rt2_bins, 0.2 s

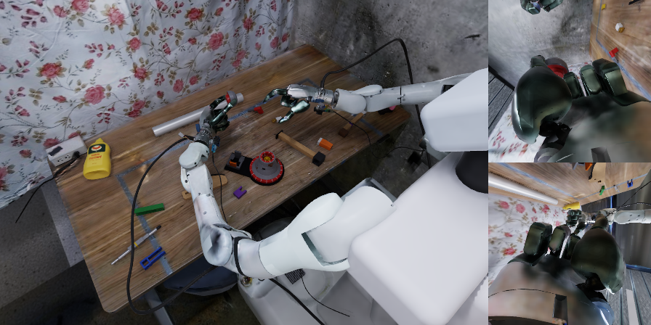R 497 -57 255, 5 94 -35, -83 -16 -54, 75, tips 34 -115 246, 36 -207 247, 37 -138 147, 59 -137 142, 72 -143 123. L 624 33 262, -15 -94 30, 83 -29 -48, 56, tips -38 140 233, -37 210 231, -9 153 138, 12 156 132, 27 165 118. Camera -57 482 1002, 47 -35 -81, -59 -80 0

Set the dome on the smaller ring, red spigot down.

0 154 123 148 154 153 137 46 128 128 128 128 128 128 128 128 128 128 128 128 128 128 128 118 121 144 88 144 131 221 128 128 128 128 128 128 128 128 128 128 128 128 128 128 128
